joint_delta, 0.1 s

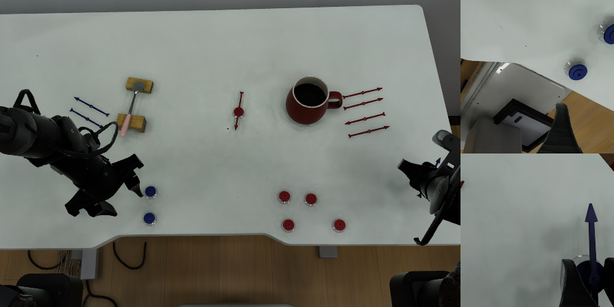R joints -13 133 -14 16 -53 11, 238 -390 62, 44 -27 -86, -57 -82 -4, 23. L joints -13 112 -33 -34 26 -16, 193 202 106, -13 -25 -96, 58 -81 13, 51. Camera -1 5 855, 35 0 -94, -2 -100 -1

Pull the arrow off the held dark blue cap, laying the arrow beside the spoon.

R510487509505516501488 L500500500500500500501
